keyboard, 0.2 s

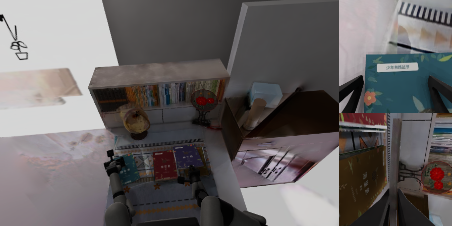R 114 1084 561, -16 30 94, -5 -96 29, 10. L -426 1185 656, -18 74 65, 95 -5 32, 90. Camera 1204, -2 71 70, 100 3 0

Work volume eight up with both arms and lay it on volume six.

R> d28 r1 w4 e1 x10 L> d13 s1 e1 x1
